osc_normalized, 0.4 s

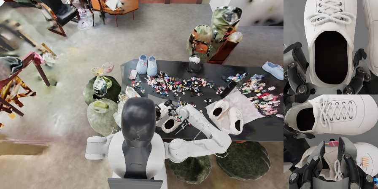R 392 -264 123, 30 45 -84, 66 -74 -16, 27. L 395 -164 60, 53 -52 -67, -70 -72 0, 99. Camera -152 -37 1364, 51 2 -86, 3 -100 0

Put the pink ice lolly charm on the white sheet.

[-0.074, -0.220, 0.141, -0.037, 0.019, -0.056, 1.00, 0.000, 0.001, -0.003, 0.000, 0.000, 0.000, -0.99]
